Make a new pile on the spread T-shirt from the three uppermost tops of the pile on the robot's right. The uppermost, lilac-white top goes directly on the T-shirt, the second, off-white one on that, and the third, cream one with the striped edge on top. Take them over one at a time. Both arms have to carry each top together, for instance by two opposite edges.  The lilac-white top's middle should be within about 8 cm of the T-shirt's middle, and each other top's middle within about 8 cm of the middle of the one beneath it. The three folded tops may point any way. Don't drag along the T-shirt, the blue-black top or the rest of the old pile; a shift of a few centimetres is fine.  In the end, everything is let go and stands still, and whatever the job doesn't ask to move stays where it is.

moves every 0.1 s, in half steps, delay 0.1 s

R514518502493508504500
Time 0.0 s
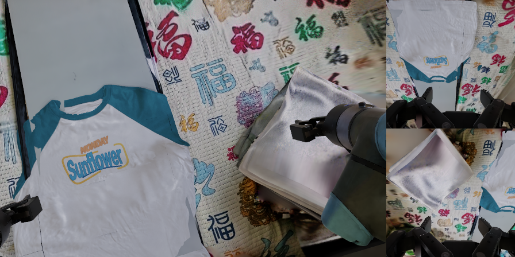C567 R566712350489586549405504470087 L416714304486587548404501471087

R554564508472526513500
R604626505443554526500
R640674487416576538500
R650692455402588541500
R639684427397588539500
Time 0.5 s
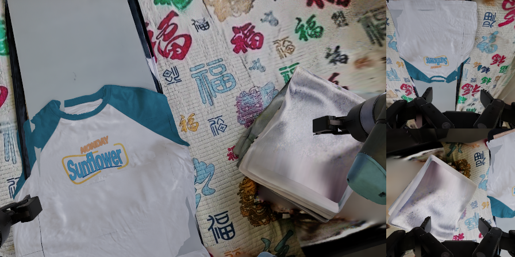C567 R587739348482598512403481515087 L416714304486587548404501471087

R615656410404578535500
R582614416420562529500
R549568440447538519500
R522530473475518508500
R506506493493504502500
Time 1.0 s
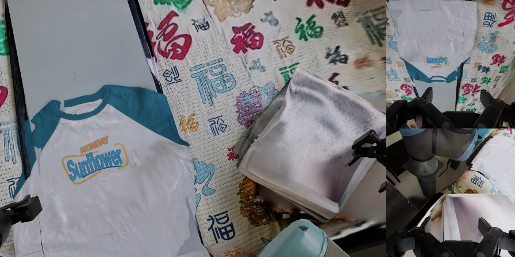C567 R604763332460587472424486564087 L416714304486587548404501471087

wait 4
L504498507
L518492527499506498500
L538484560497514495500
L562478595496524491500
L587474626495530488500
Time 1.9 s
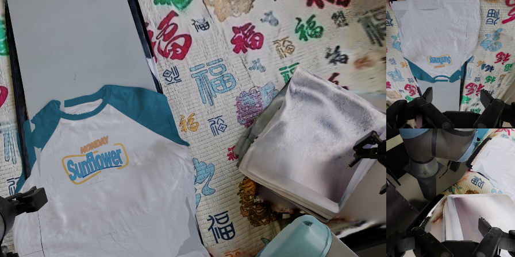C567 R605763332460587472425486564087 L422712312492588547403503478087

L611476651493534486500
L637480672493540486500
L658492684494544484500
L681506694492546481500
L702524698491548481500
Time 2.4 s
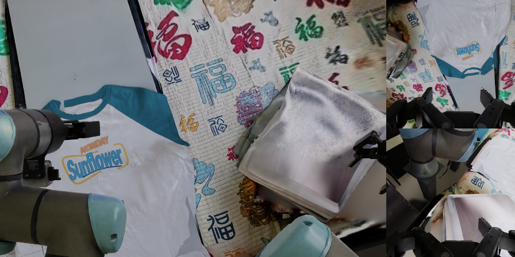C567 R605763332460587472425486564087 L457709355519590540402516511087

L722544693491550479500
L738562680491552479500
L746582664492550477500
L750596644491548479500
L745610620493546480500
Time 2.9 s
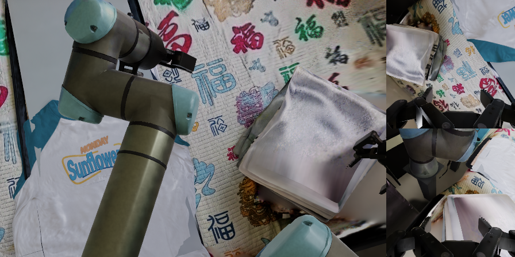C567 R605763332460587472425486564087 L505722389544587523415532542087

L738618596493544480500
L719624572492540481500
L696618549494534482500
L669610532493530486500
L638594518495524486500
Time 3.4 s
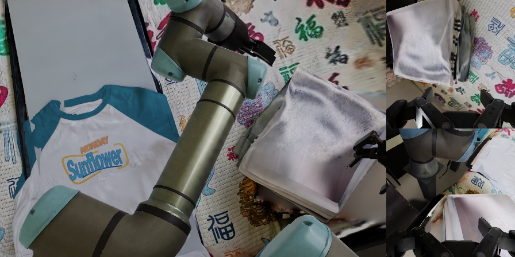C567 R605763332460587472425486564087 L555750405561579501438546564087

L601570510496518491500
L561546504498512493500
L527520501499506498500
L508508500
hold
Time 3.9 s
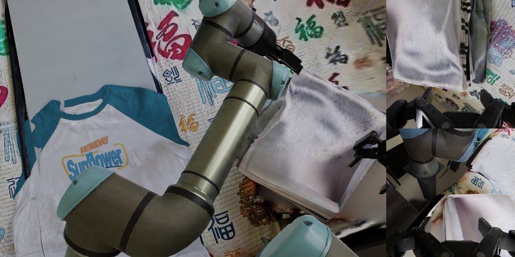C567 R605763332460587472425486564087 L566758406564577496445549567087

hold
hold
R494506492500500500474 L506510500508496510474
R487512486500502500474 L513516499514492518474
R486512484500502500475 L513516497514492518474
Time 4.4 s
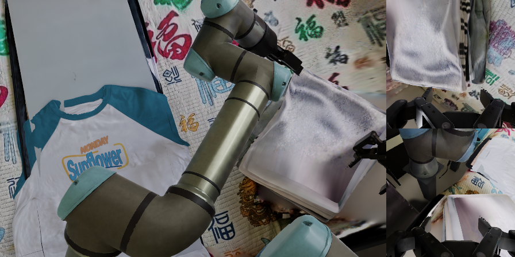C567 R603764331459587472425486564065 L568760406558581501440542568066

R485510486501502498466 L511508499512492516465
R487510486501502498474 L509510498512492516474
R485512486500502500475 L511510497514492518474
R490508489500502500491 L507506498510494511487
R491510494500500500494 L506506500505498505494
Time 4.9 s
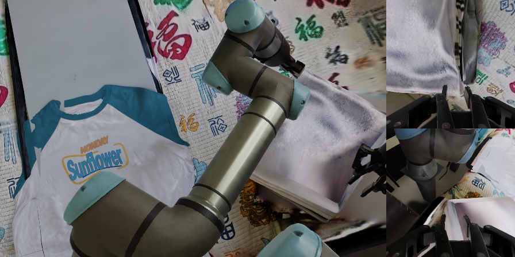C567 R601766328459587472426486565035 L570763406548587511432529567035

R493510496500500500494 L506508502502500501494
R491514496500500500494 L508510502501500502495
R493512494 L508514502
R493512496 L508514502
R495510497 L508512502
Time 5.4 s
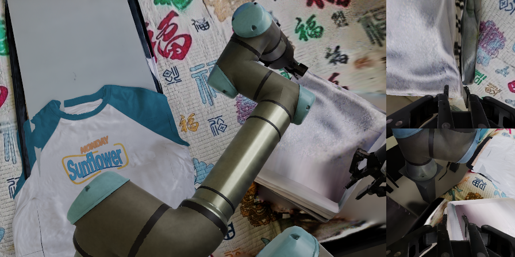C567 R600769327459587472426486565029 L571765406547587512432528567029

R495510497 L506512502
R495508497 L505508503
R494508498 L505508503
R494506498 L505508503502500501500
R494506498 L504508501
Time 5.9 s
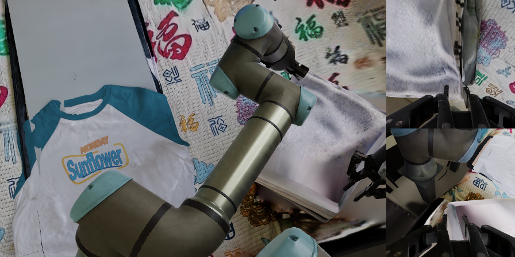C567 R599771326459587472426486565029 L572767407547587512432528567029

R496504499 L502508501
R496506499 L502506501
R496506499 L504504501
R494506498 L504506501
R496504499 L504506501
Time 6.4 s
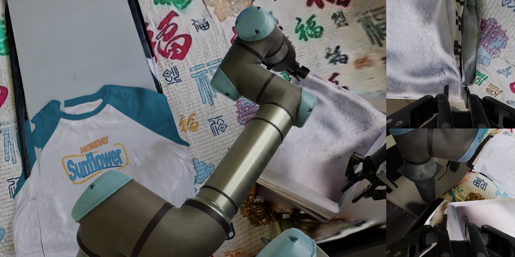C567 R598772326459587472426486565029 L573768407547587513431527568029

R496504499 L504506501
R496504499 L504506501
R496506499 L502508501499498502500
R496504499 L502508501
R496504499 L504506501
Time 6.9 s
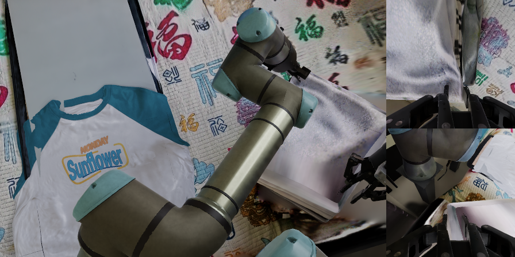C567 R598773326460587472426486565029 L573769407547588513431527567029

R496504499 L502506501
R496504499 L501504502
hold
hold
hold
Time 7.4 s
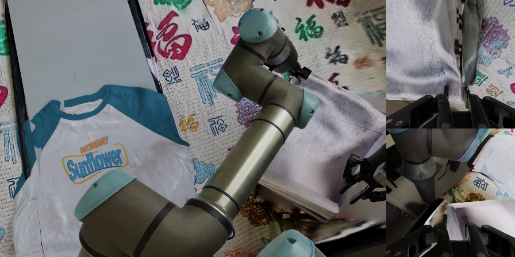C567 R597773325459587472426486565029 L574770407547588513431527567029

R498500499500500500470 L500502500502500501470
R498500499500500500470 L500502500502500501470
R500500500500500500471 L500502500500500500470
R501500498500500500488 L498500499500500500486
R501500498500500500489 L498500499500500500486
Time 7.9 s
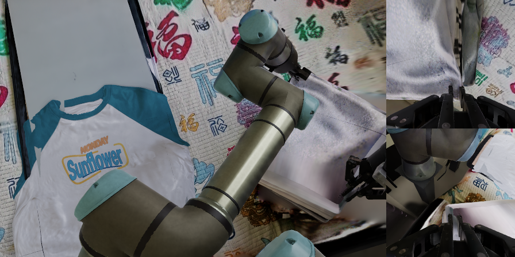C567 R597773325459587472426486565011 L574770407546588513431527567014

R500500500500500500489 L500500500500500500486
R500500500500500500489
hold
hold
hold
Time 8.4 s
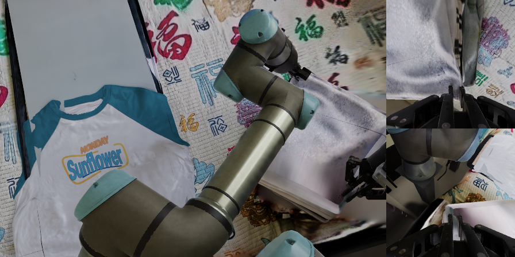C567 R597773325459587472426486565011 L574770407546588513431527567014

R502490501 L492490498500498500490
R501478502498496501490 L486482498499496502490
R501468502498494501490 L478472496498494501490
R501466504498492501490 L478468496498492501490
R499468502499492502490 L478464496498492501490
R501466504498492501490 L479466494498492501490
R499468504498492501490 L479468494498494501490
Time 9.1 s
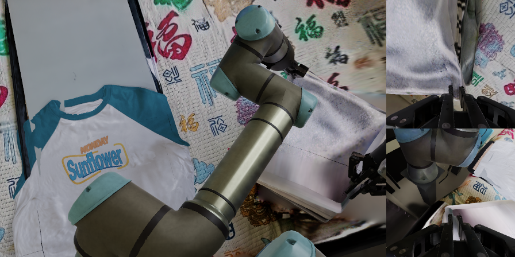C567 R597765326460586468422486561011 L569764406544589514426527562014

R501478504 L486472496
R499478504499496502490 L487476495499496502490
R499476504499496502490 L485474494498494501490
R501466504498494501490 L481464493498492501490
R499468504498492501490 L481468493498492501490
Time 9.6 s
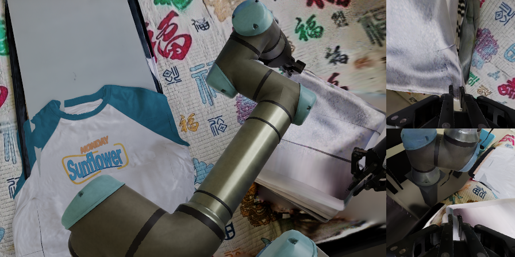C567 R597760326460585466420486559010 L566760405542589514424527559012

R501468504498492501490 L481464495499494502490
R499468504499492502490 L479464494498494501490
R501468502498494501490 L479466494498494501490
R499478502 L484472498498494499490
R500490500 L492482500
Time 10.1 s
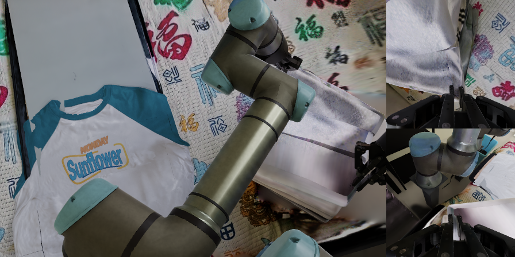C567 R597753327461584462417486555010 L562754404541590515421527555010

L496492501
L498492501
L498492501
L498492501
L498492501
L498492501
L498492501
L498492501
L498492501
L498492501
L498492501
L498492501
R494498500499496502490 L485494500
R485498500 L474494497500496500490
R479498501498494501490 L464494495500494500490
R479500501498496501490 L462494494499492502490
